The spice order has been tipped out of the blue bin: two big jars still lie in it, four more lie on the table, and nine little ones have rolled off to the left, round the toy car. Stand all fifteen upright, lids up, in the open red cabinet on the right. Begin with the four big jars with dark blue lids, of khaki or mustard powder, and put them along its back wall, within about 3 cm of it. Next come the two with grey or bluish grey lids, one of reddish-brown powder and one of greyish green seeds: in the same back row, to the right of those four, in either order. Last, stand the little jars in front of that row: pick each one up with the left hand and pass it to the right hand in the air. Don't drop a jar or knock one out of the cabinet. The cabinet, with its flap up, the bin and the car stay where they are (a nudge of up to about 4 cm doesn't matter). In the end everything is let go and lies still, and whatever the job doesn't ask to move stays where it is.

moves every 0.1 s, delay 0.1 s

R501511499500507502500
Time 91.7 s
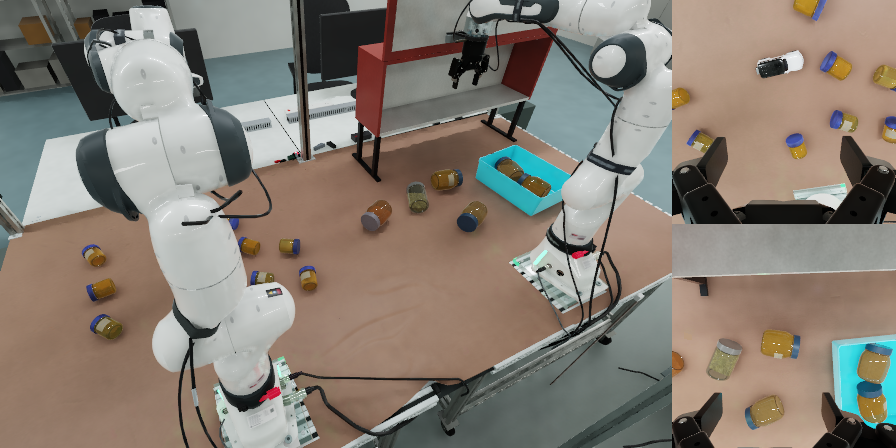C543 R617631572500600496592502539088e675568472 L393635462495600493598506520088e442566356

R503523498500514503500
R505542495499526506500
R507556491499535509500
R510569485497543512500
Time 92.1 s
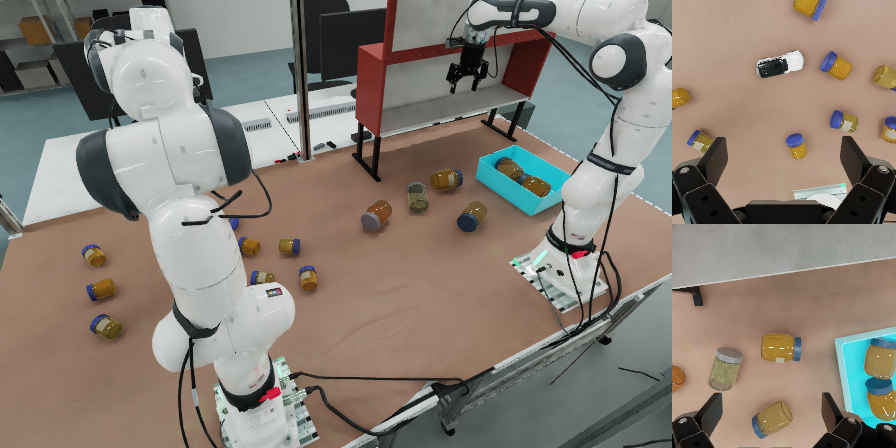C543 R617639573498600496597503525088e675568472 L393635462495600493598506520088e442566356

R513575480496549514500
R514579475495552515500
R515581472494553514500
R514577471493554513500
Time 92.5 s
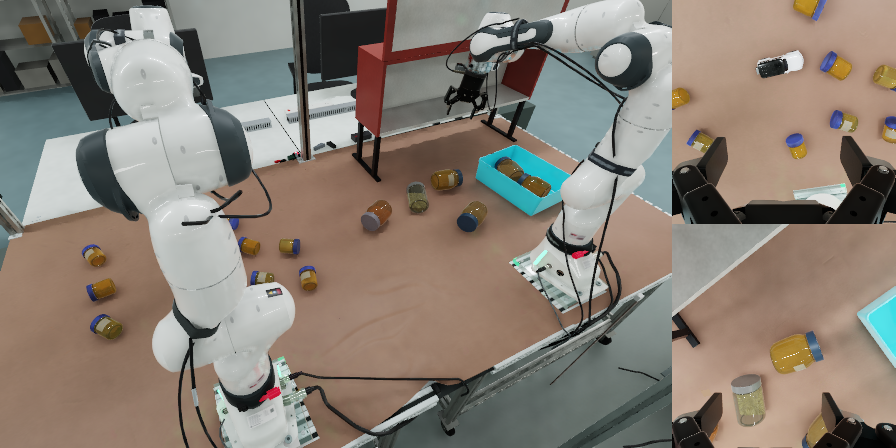C543 R619667571483598496595515472088e678567469 L393635462495600493598506520088e442566356

R513573471492555513500
R511564474491555512500
R511557477490555511500
R509556483490550510500
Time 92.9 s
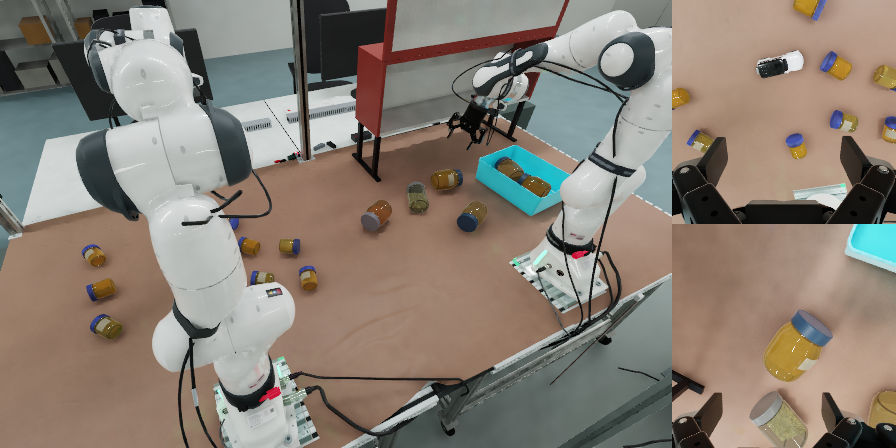C543 R622691564471596500563519425088e678567469 L393635462495600493598506520088e442566356

R507558489491545509500
R503555496493533507500
R499552501495522504500
R496535503498512502500
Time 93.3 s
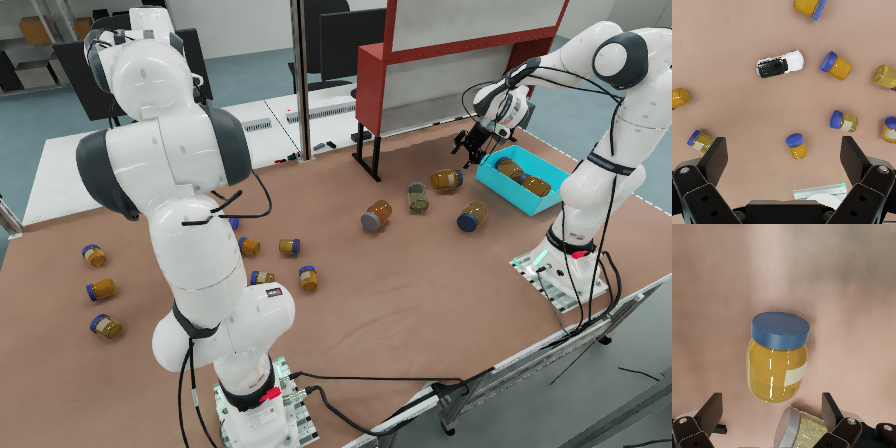C543 R625707560464593504529515406088e676568473 L393635462495600493598506520088e442566356

R494519505500506501500
R493505506
R492496506
R492494506502501502500
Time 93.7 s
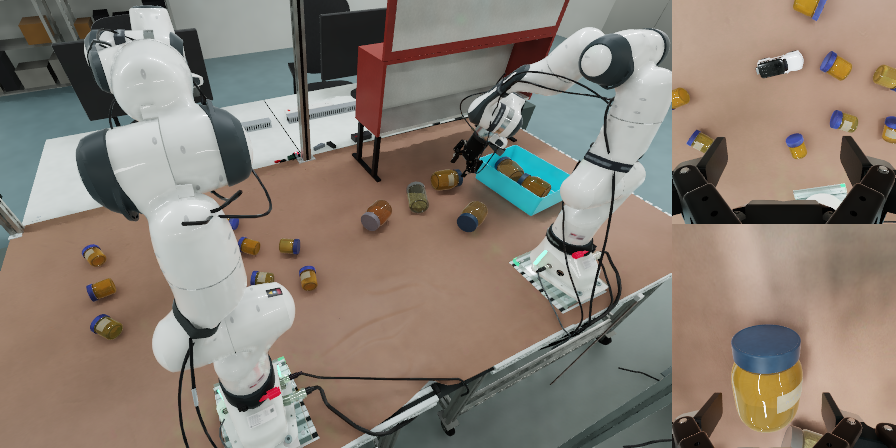C543 R626713560465594504526514404088e674570478 L393635462495600493598506520088e442566356

R493495504
R495496503
R497498501
hold
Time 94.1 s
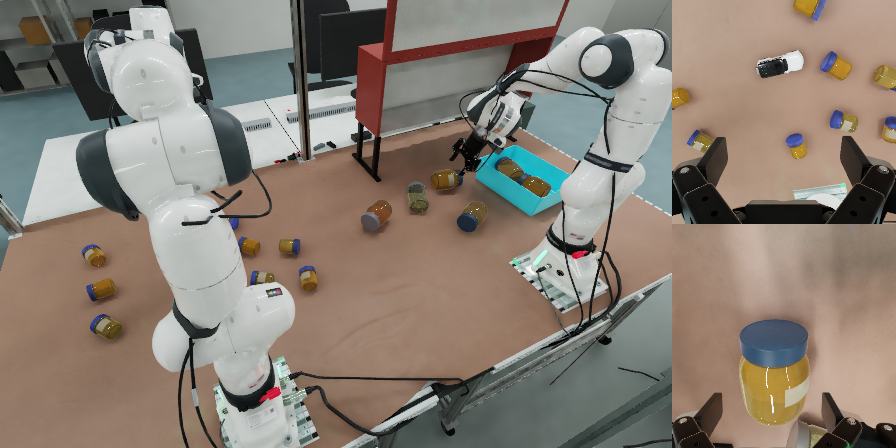C543 R624712561464593505524515404088e673570478 L393635462495600493598506520088e442566356

hold
hold
hold
R501505501
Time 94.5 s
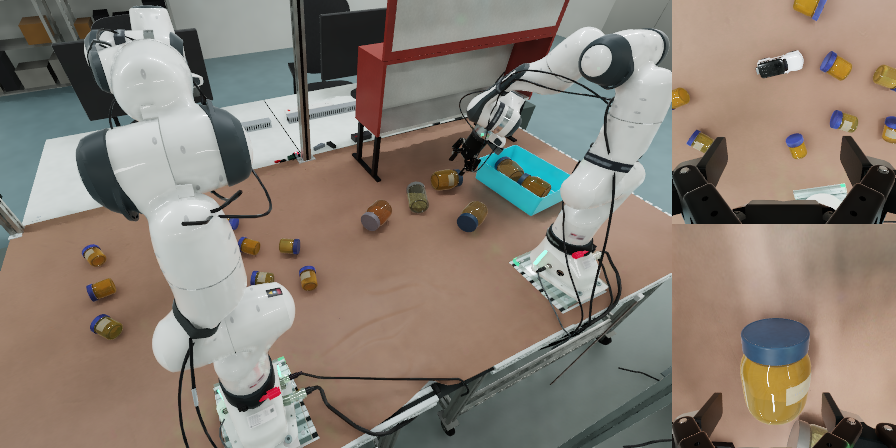C543 R624712561463593506525516404088e673570478 L393635462495600493598506520088e442566356

R502511502
R502520503
R502529504
R501534505
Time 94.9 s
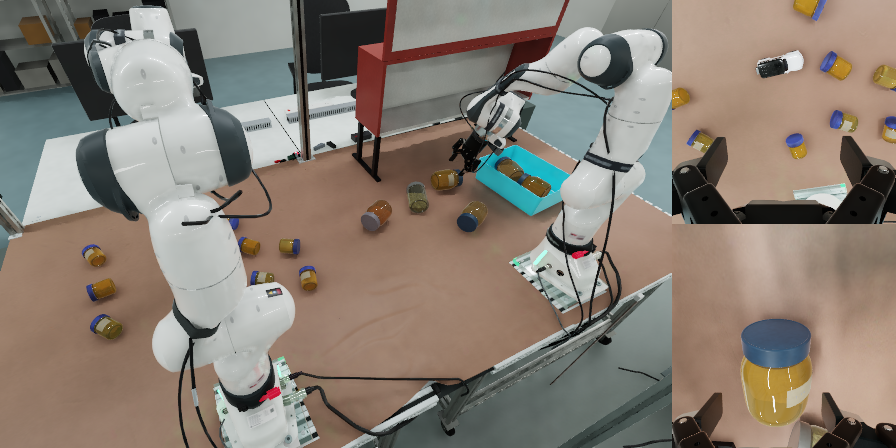C543 R624713562462592506524517404088e673571479 L393635462495600493598506520088e442566356

R500535507
R499532509
R499528509
R499523509
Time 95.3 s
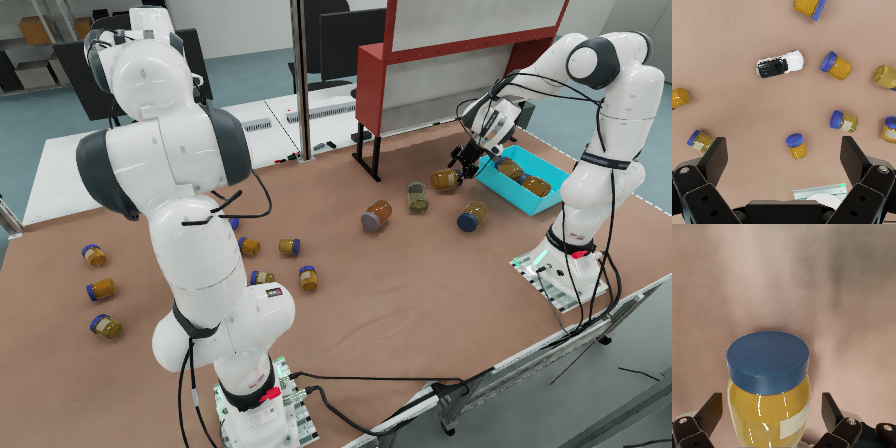C543 R624722562463593506525516404088e669574485 L393635462495600493598506520088e442566356

R500520508
R500517508
R500515507
R500513506
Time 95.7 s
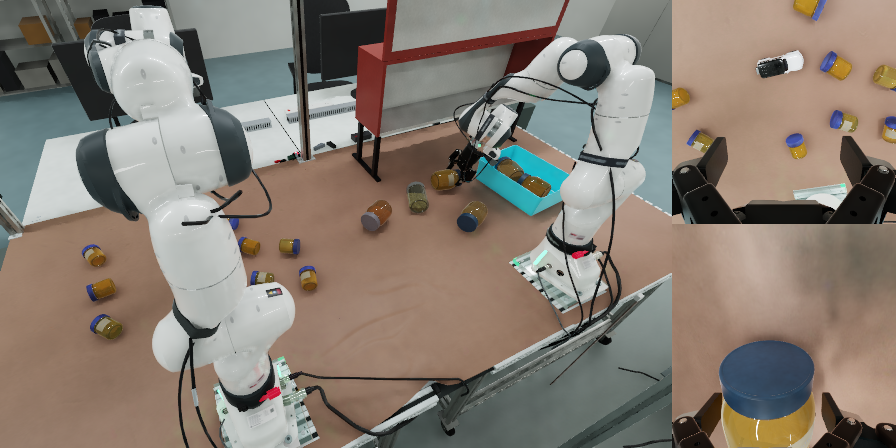C543 R624727563464593506525516404088e667576489 L393635462495600493598506520088e442566356

R501512505
R501511505
R501509504
R501507504
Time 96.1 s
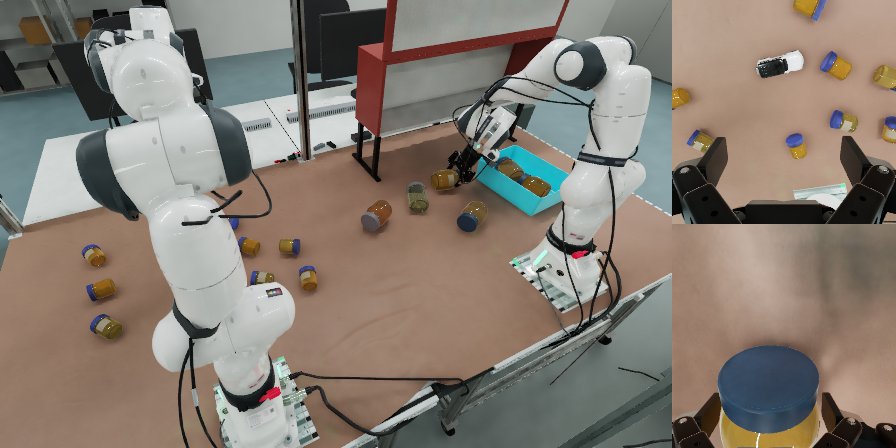C543 R623728563464593506525516404088e667577491 L393635462495600493598506520088e442566356

R501506504
R501505504
R501505504
R501505503
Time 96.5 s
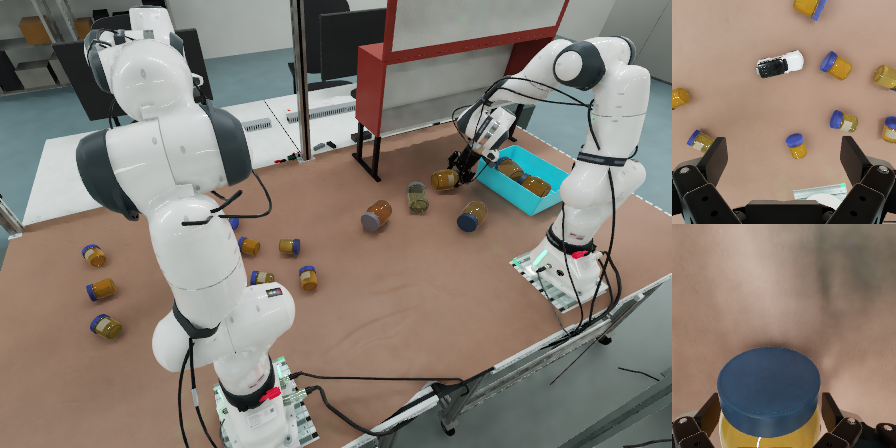C543 R623729564463593506525516404088e667578492 L393635462495600493598506520088e442566356

R501504502
R500503501
hold
hold
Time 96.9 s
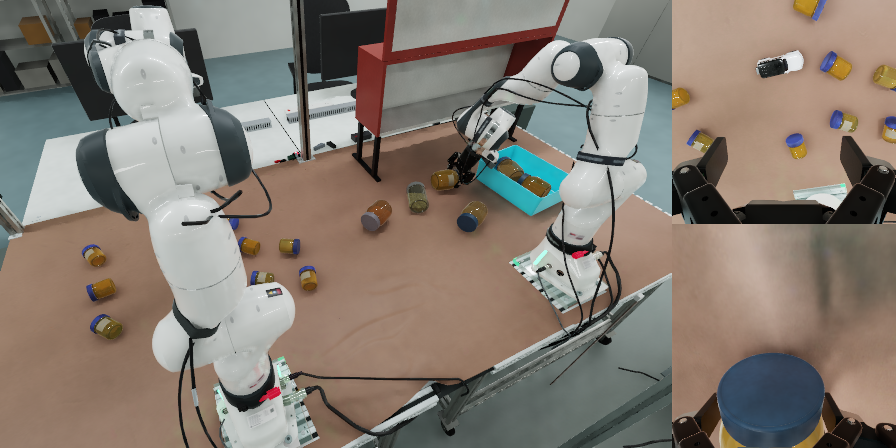C543 R624731564463593505525515404088e667579493 L393635462495600493598506520088e442566356

hold
R500498500
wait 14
R501498499
R501498499
R501498499500501500494
R501497498500501500494
R501497498500501500460
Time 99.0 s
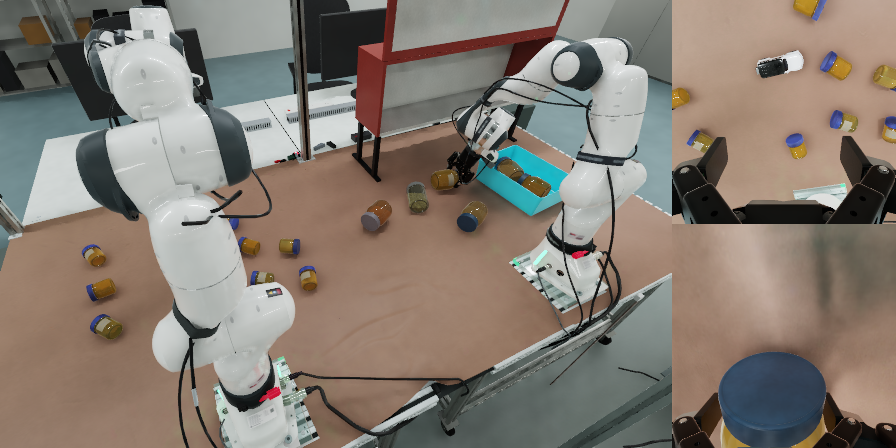C543 R623730565463593506525516404085e667579493 L393635462495600493598506520088e442566356

R501497497499501500460
R501488497499501500460
R501480496499501500460
R500462495500500500490
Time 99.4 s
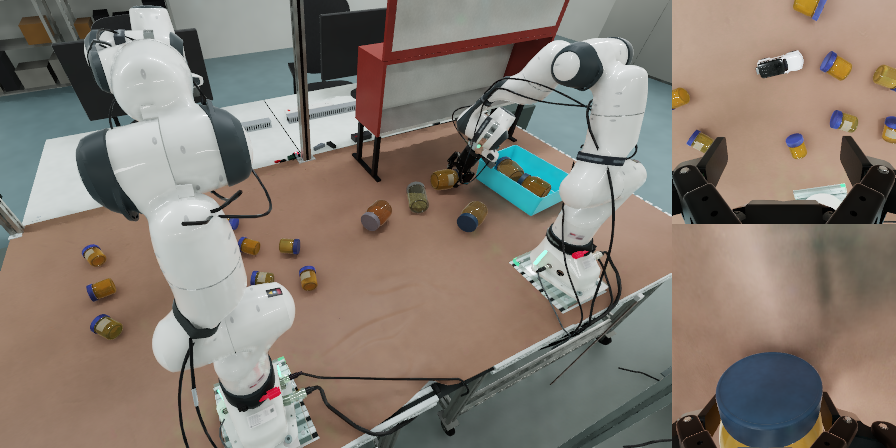C543 R624729565463593506524516404085e667578491 L393635462495600493598506520088e442566356

R498446493500498499490
R482432495506490496490
R468425497512483492490
R455425498517477488490
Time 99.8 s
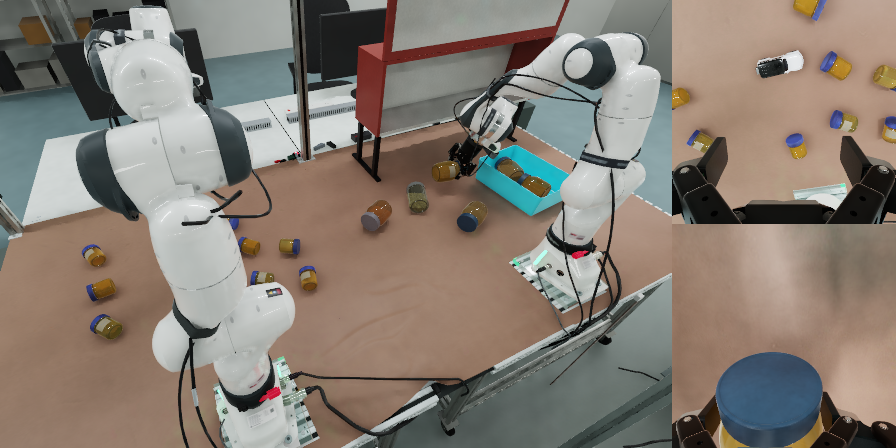C543 R621715567467594509531520407085e670573483 L393635462495600493598506520088e442566356

R448429499520474486490
R450435502523473484490
R455440506526473484490
R462444509527474484490
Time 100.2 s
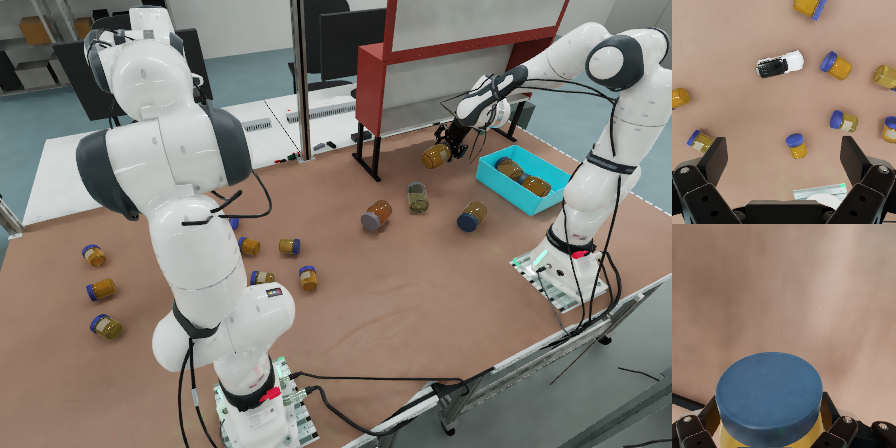C543 R605694567477595522560531426085e673568471 L393635462495600493598506520088e442566356

R465446511528474485490
R469448511529476486490
R471449509529478487490
R472451507529479487490
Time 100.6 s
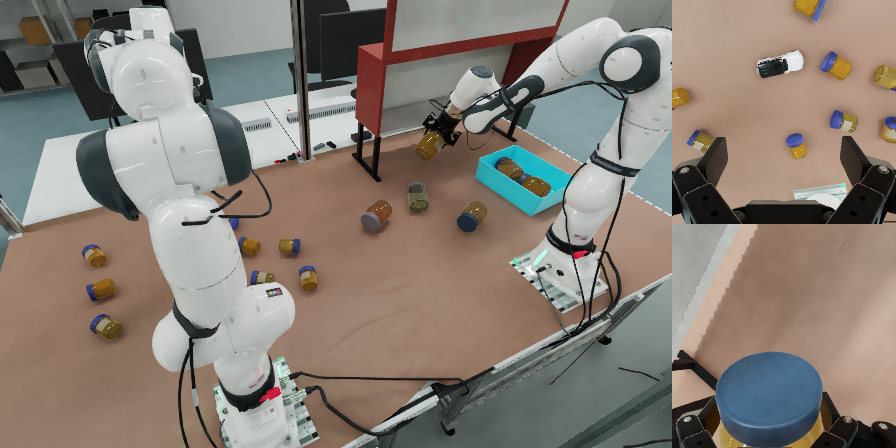C543 R595680568484589544582537455085e675566465 L393635462495600493598506520088e442566356

R473452505529479487490
R474453506530478487490
R476453507531478486490
R477456508532478486490
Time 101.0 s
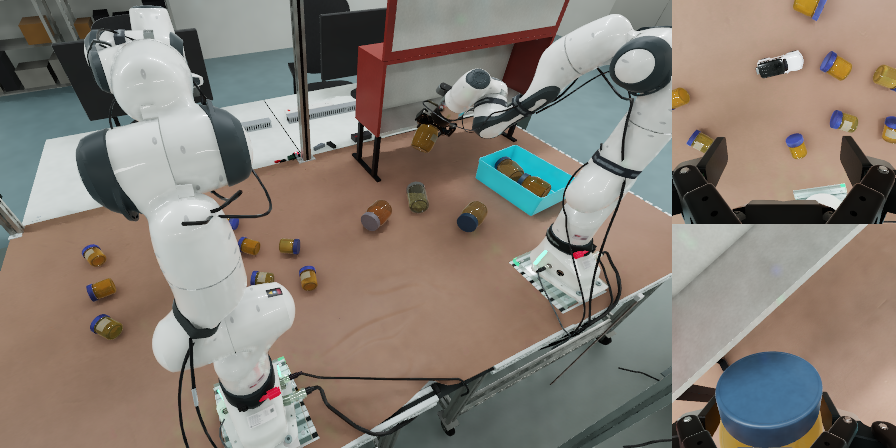C543 R587669567482575564593533487085e677565461 L393635462495600493598506520088e442566356

R478458509532478486490
R477462509532478487490
R477464510533479488490
R475467517532480489490
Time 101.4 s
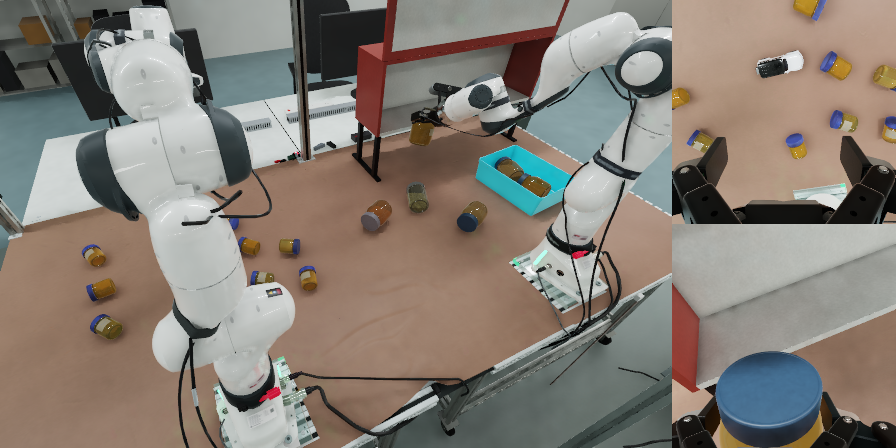C543 R582661567475559577597521515085e677565459 L393635462495600493598506520088e442566356

R472469523531482490490
R471474532524487493490
R469482538517491496490
R473490532510495498490
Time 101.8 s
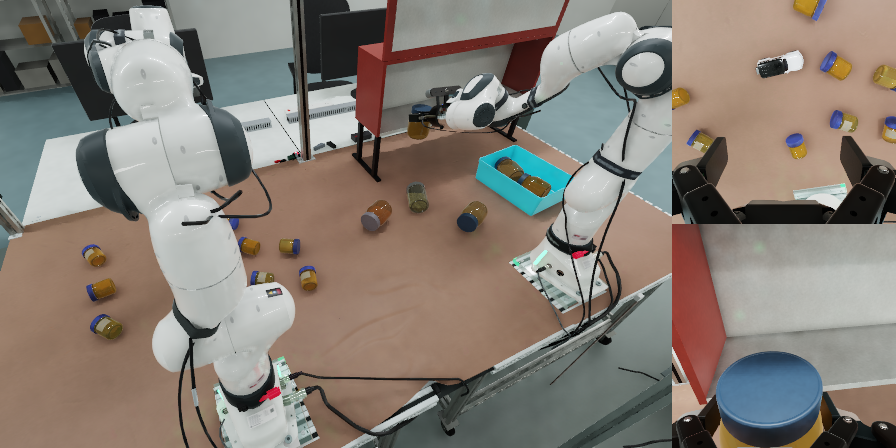C543 R577654572466538586594502535085e676565460 L393635462495600493598506520088e442566356

R477495525506497500490
R482497518504498500490
R486495514504498500490
R488493512504498500490
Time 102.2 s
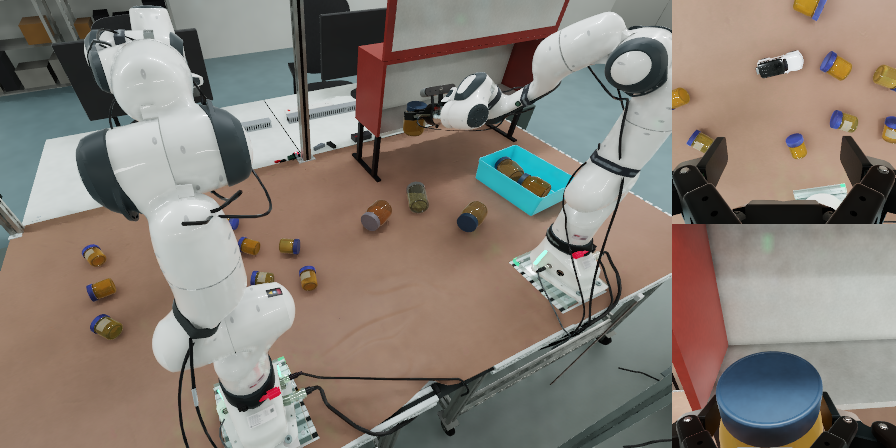C543 R574654575466538586593501536085e673566464 L393635462495600493598506520088e442566356

R489492511504498500490
R490494509503498501490
R493497507
R497501504
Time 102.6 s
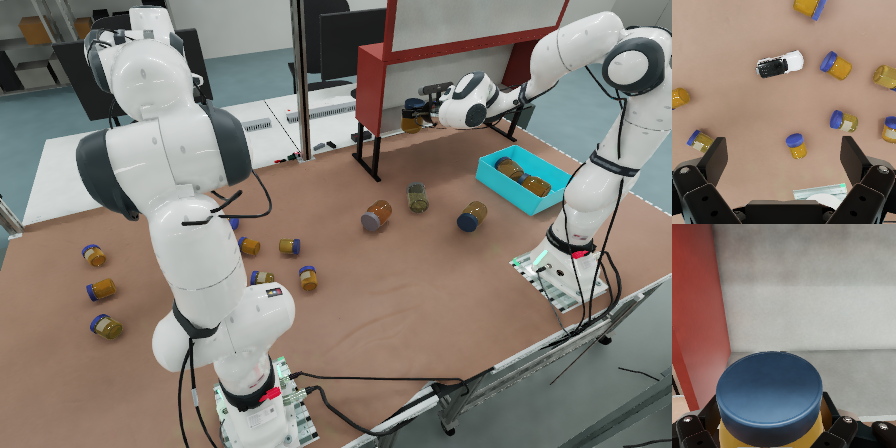C543 R571652578464534587592500538085e672567465 L393635462495600493598506520088e442566356

R500502502
hold
hold
R501498499
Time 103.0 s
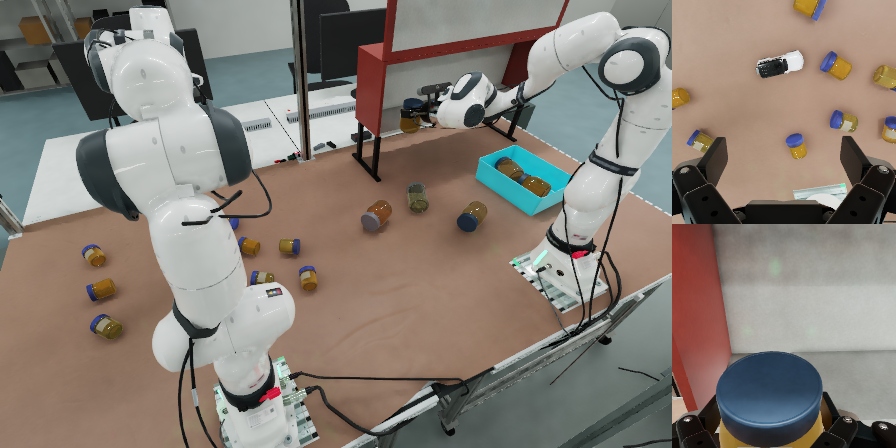C543 R571653579464534587592500538085e671567466 L393635462495600493598506520088e442566356

R501498498
R501498499
R502498499
R502498499
R502498499
R502498499
R502498499
R502498499
R502498499
R501498499
R501498499
R501499498
R501500498
R501501498
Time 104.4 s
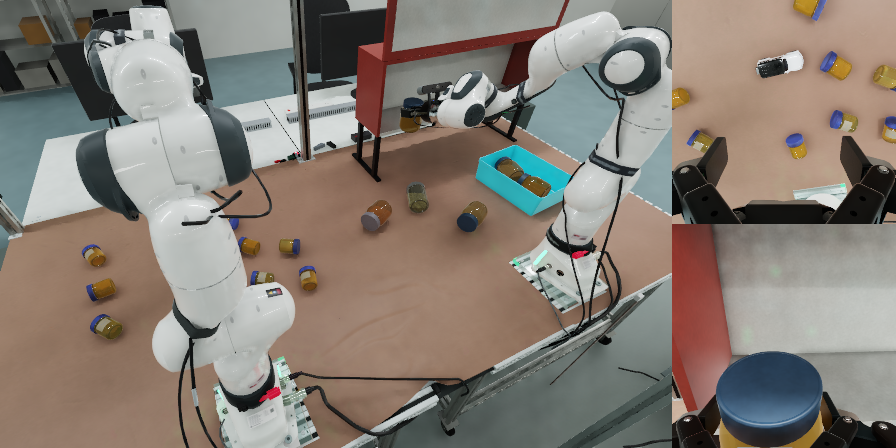C543 R571652579464534587592501538085e671567466 L393635462495600493598506520088e442566356

R501502498
R501502498
R498502508
R494503518
R487504534
R479506549
R472510562
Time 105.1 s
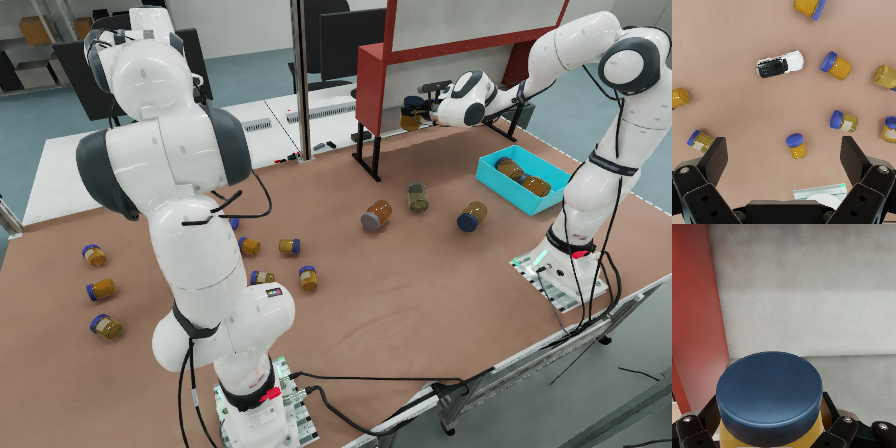C543 R571651581464533587593500538085e671568467 L393635462495600493598506520088e442566356

R466516570
R463520574
R462521575498498498490
R462520573498498498490
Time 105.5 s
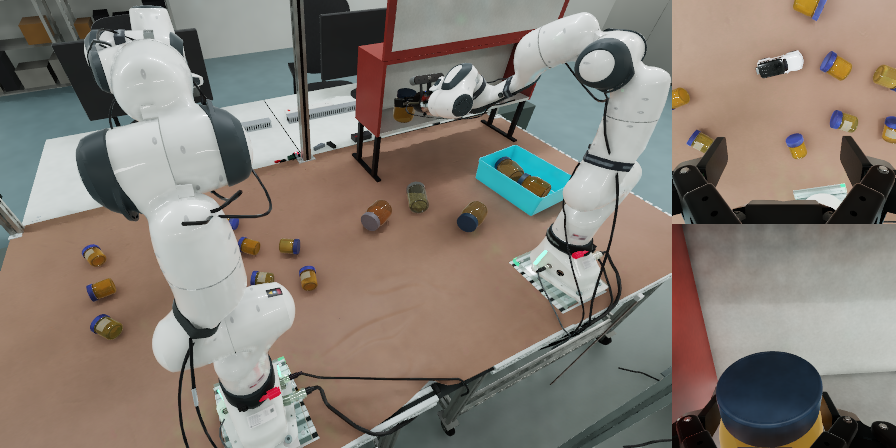C543 R566650598465532588593502536085e665572478 L393635462495600493598506520088e442566356

R462519571
R466522560
R470525551
R477528535497500499490
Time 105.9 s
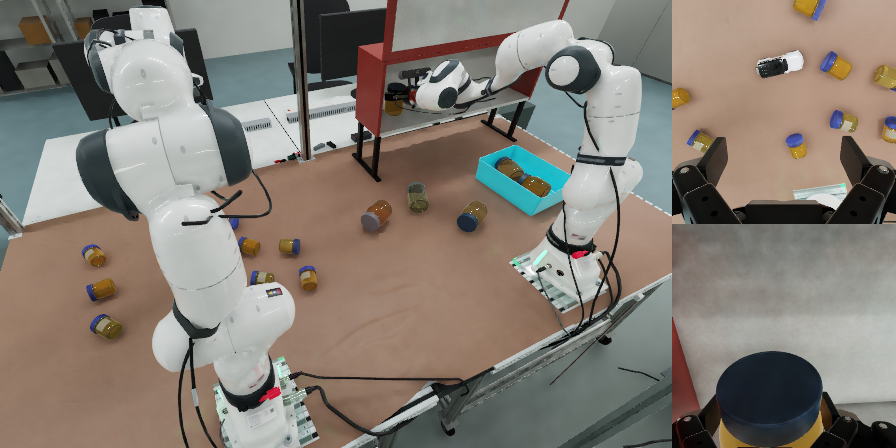C543 R558652615464532588593501538085e658581492 L393635462495600493598506520088e442566356

R483529524497500499490
R488527514497500499490
R491524509497500498490
R492519507
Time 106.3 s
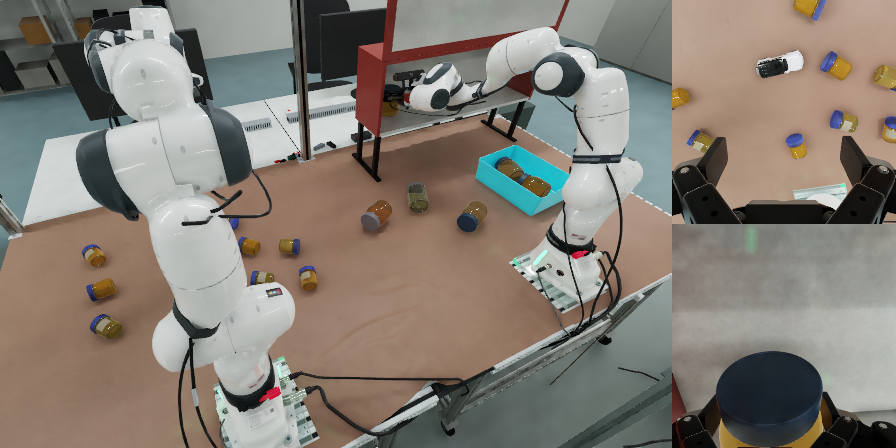C543 R555657621464532588593502537085e655587498 L393635462495600493598506520088e442566356

R492516506
R493514506
R493514506
R493514506
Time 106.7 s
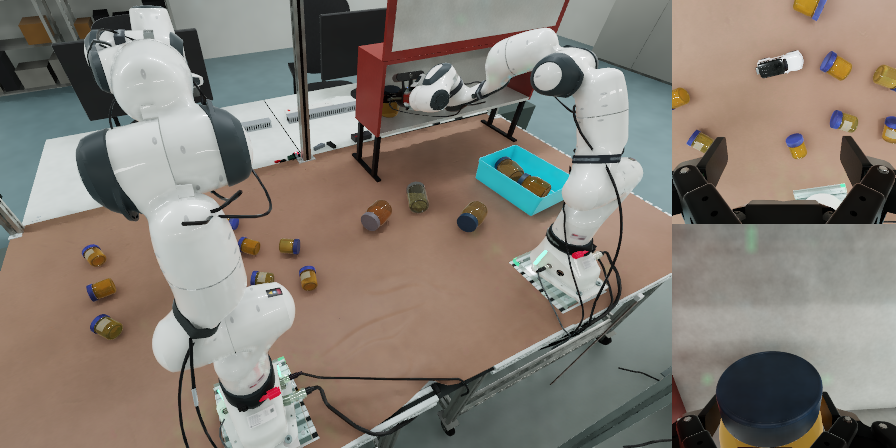C543 R555658621464532588593501537085e655587498 L393635462495600493598506520088e442566356

R493514506
R494511505499500499514
R496506503
R500504495
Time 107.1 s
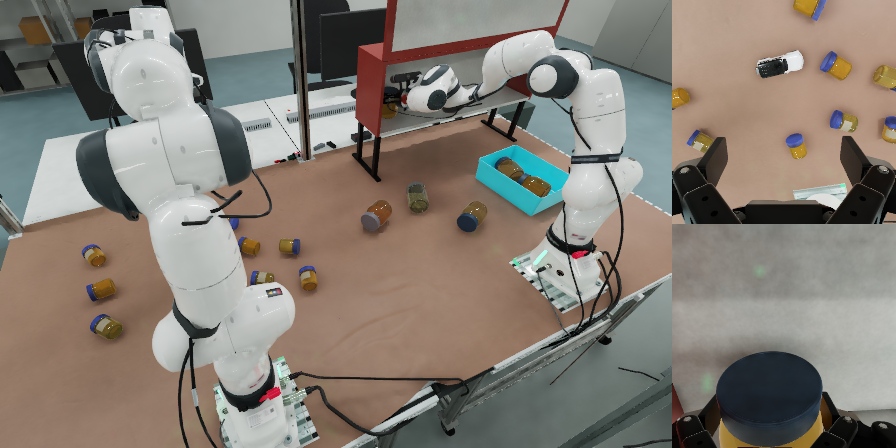C543 R554660623464533587593501538085e654589500 L393635462495600493598506520088e442566356

R505502488
R511497476
R517493464
R534491449497501498500
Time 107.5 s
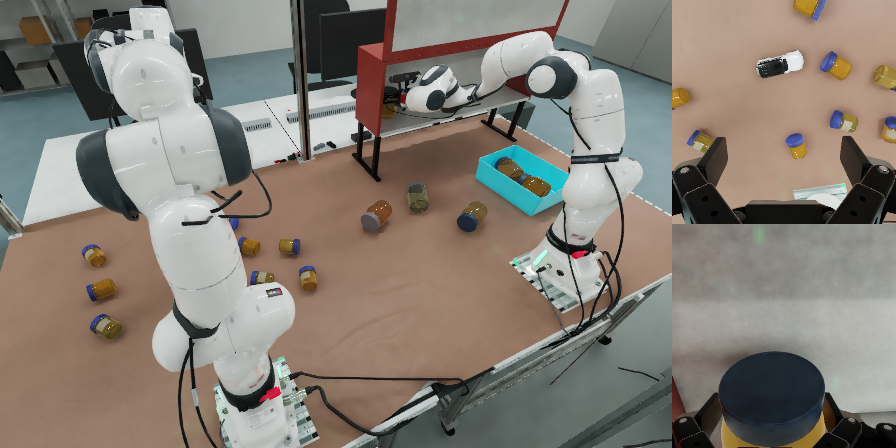C543 R553659622464534587592501538088e654588498 L393635462495600493598506520088e442566356

R550490437494502497500
R576502440488505493500
R597515448483507489500
R612528460480508485500
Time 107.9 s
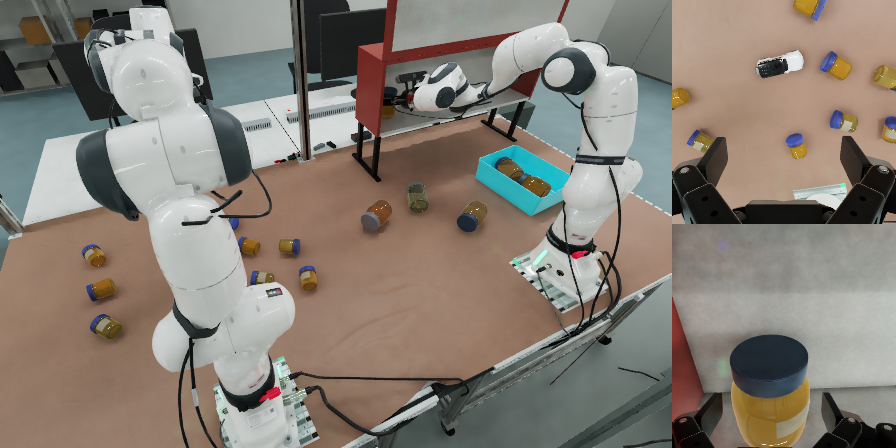C543 R564658610467543584593500537088e660580490 L393635462495600493598506520088e442566356

R617536467479509483500
R615541468478509484500
R610543466478509485500
R607543463478509486500
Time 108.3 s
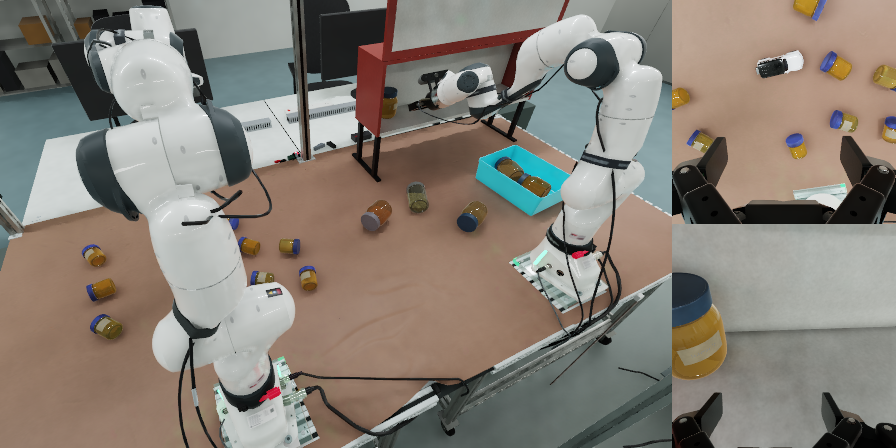C543 R591666607480562576595493530088e669573484 L393635462495600493598506520088e442566356

R605542460478509488500
R605541458478509489500
R606540457478509489500
R606539455477509489500
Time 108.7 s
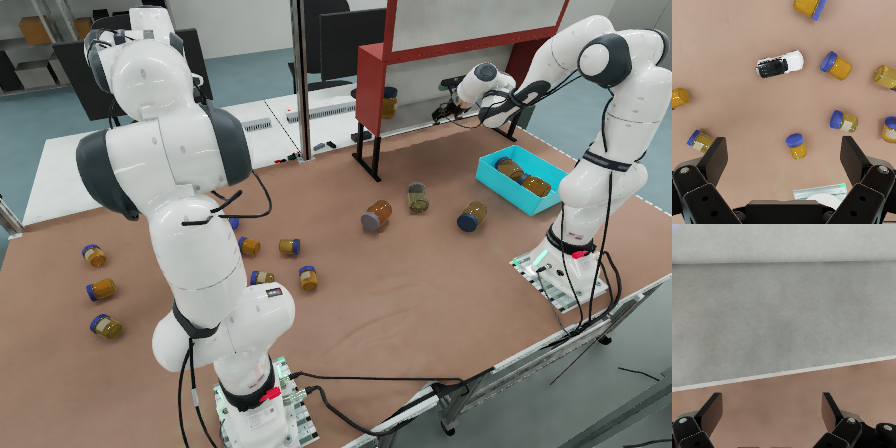C543 R623679603495580559597489523088e675570479 L393635462495600493598506520088e442566356

R604537454475508490500
R602534454473507491500
R600532454472506491500
R598532455471504492500
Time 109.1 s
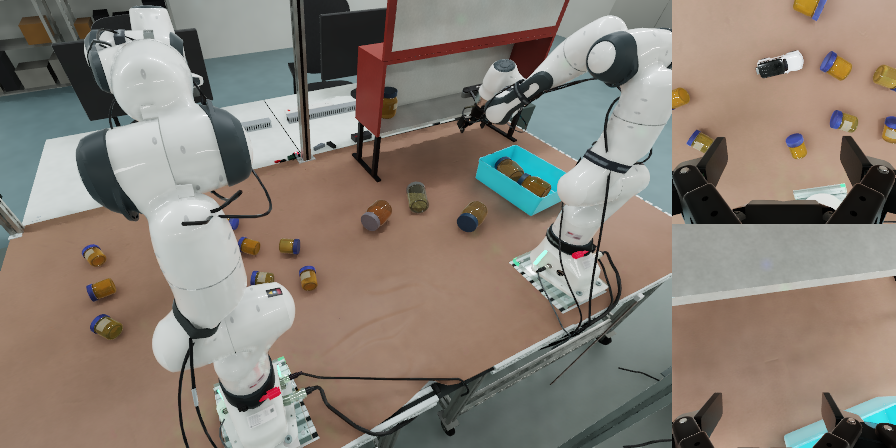C543 R649688598505591541597486519088e679569477 L393635462495600493598506520088e442566356

R596532457470504492500
R586536462472503493500
R575541469475503494500
R553548476481503496500
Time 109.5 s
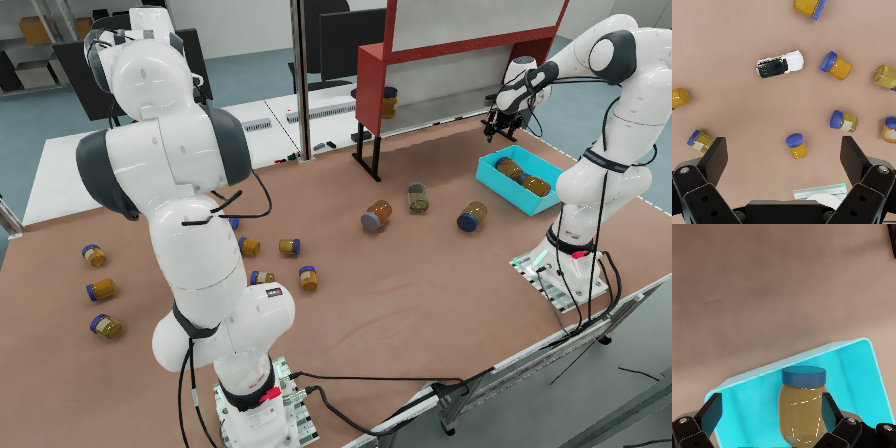C543 R681696588513598513597484520088e682570480 L393635462495600493598506520088e442566356

R536552481485502497500
R518540483489501498500
R507526484492501499500
R502512486495501499500
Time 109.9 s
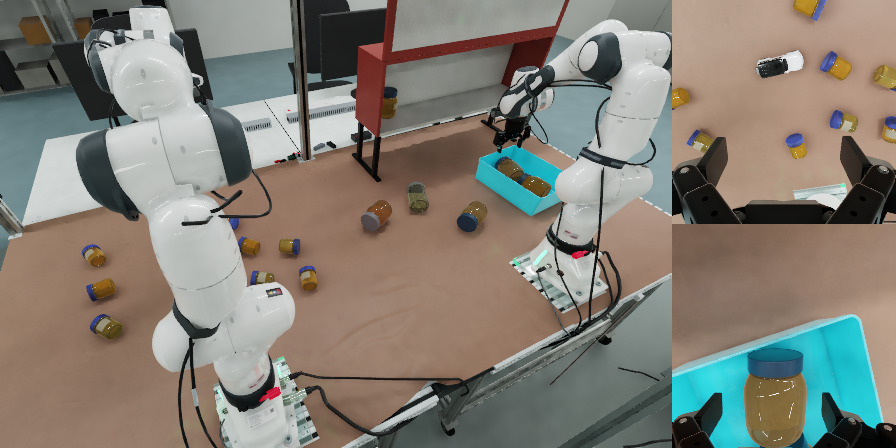C543 R689708587516599503597484521088e683573487 L393635462495600493598506520088e442566356

R501504485496501500500
R501502483497501500500
R501503482496501500500
R502503482496501500500
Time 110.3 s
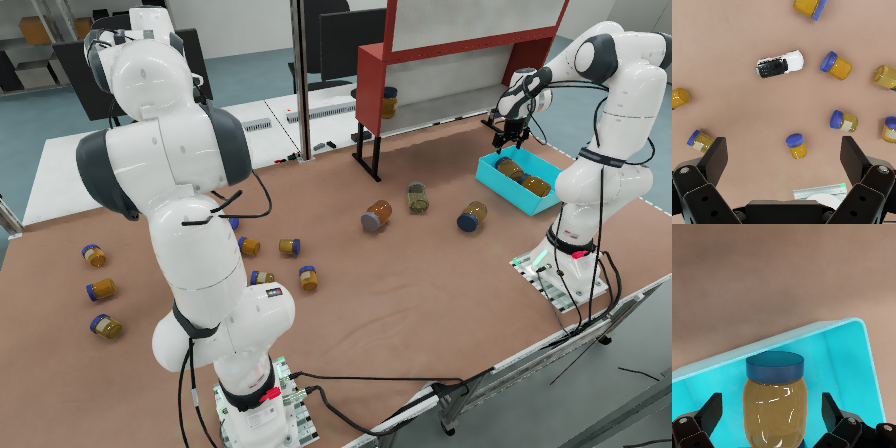C543 R689708588516599502597484521088e683574489 L393635462495600493598506520088e442566356

R501502484
R500501489
R500499492
R500497496
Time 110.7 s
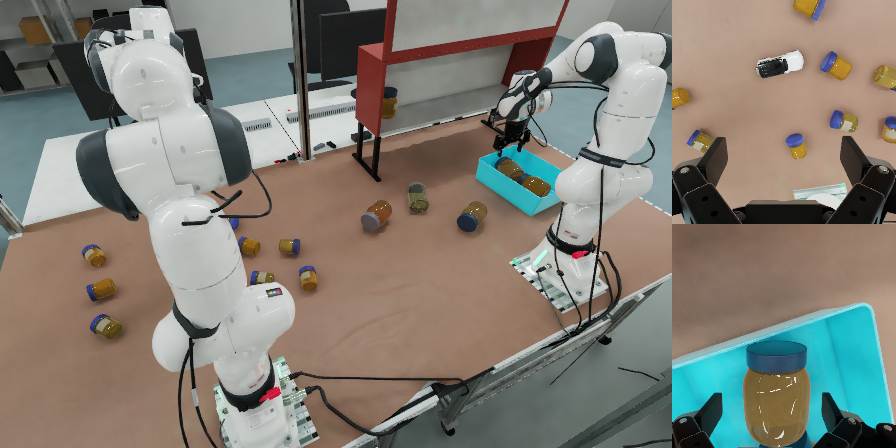C543 R690710584516599499597485521088e683574489 L393635462495600493598506520088e442566356

R500496498
R499496500
R499498500
hold
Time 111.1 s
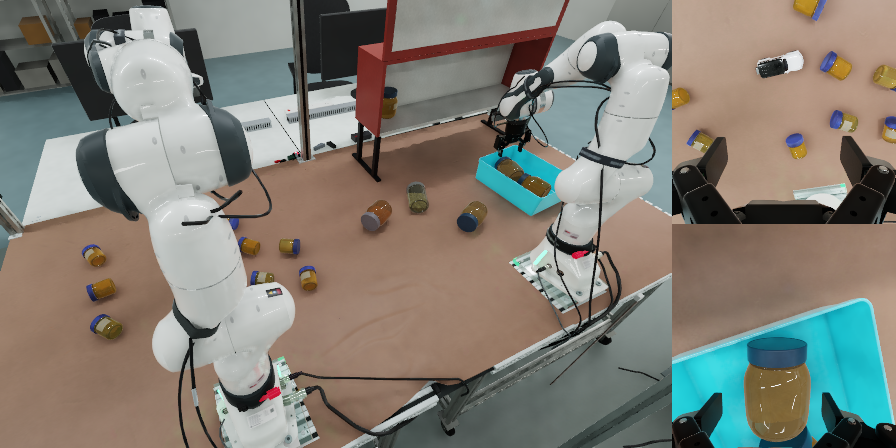C543 R690709584516599499597485520088e683573488 L393635462495600493598506520088e442566356

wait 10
R503512502
R505523502500499499500
R507531503
R508536505
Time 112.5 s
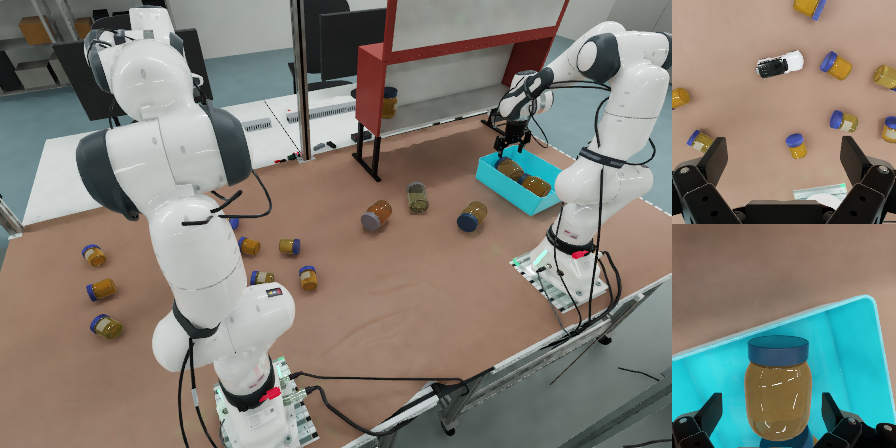C543 R690710583516599499597485520088e683574489 L393635462495600493598506520088e442566356

R509536507
R509533507
R508528508
R508524508
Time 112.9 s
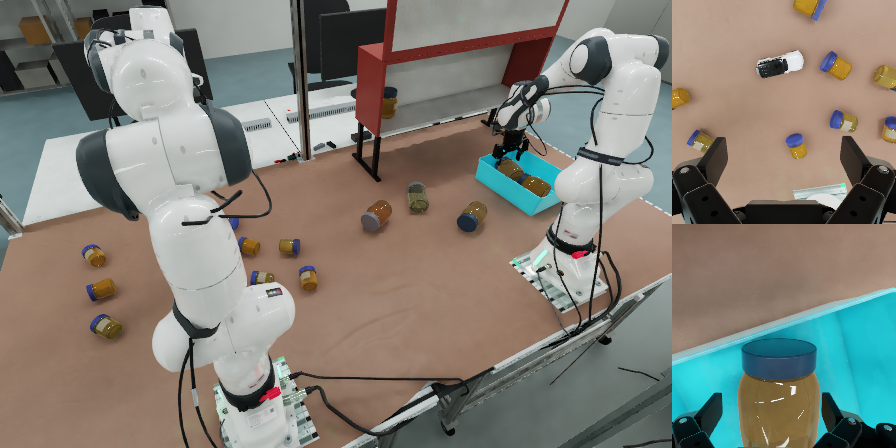C543 R691721582515599498597486520088e683577495 L393635462495600493598506520088e442566356

R507520508
R507517509
R507516509
R506516509
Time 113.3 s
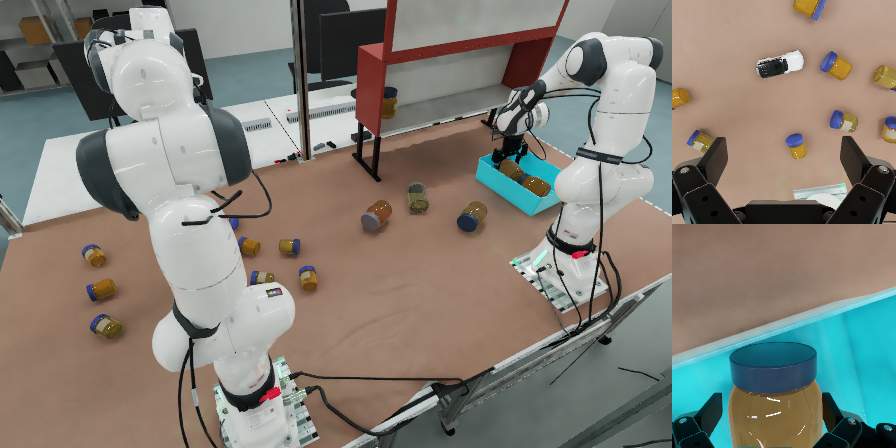C543 R692725582515599498597486520088e683579497 L393635462495600493598506520088e442566356

R506515508
R506513509
R505510509
R505508509
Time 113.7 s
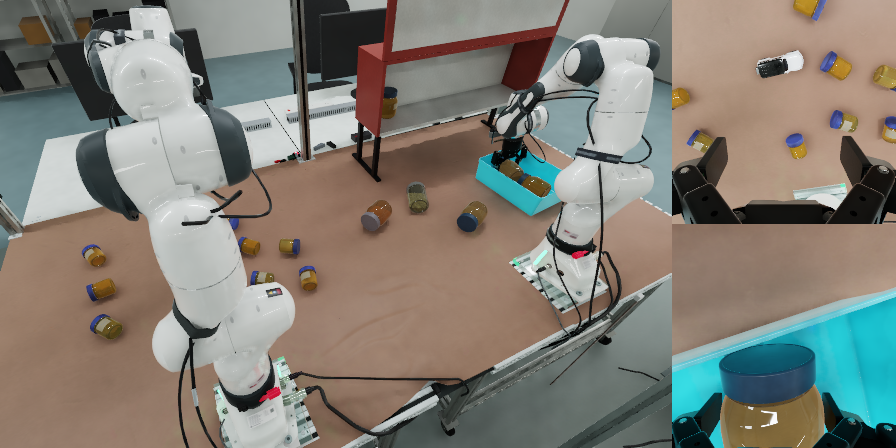C543 R692728582515599498597486520088e683580499 L393635462495600493598506520088e442566356

R505507509
R505506509
R505505509
R505505509
R505505509
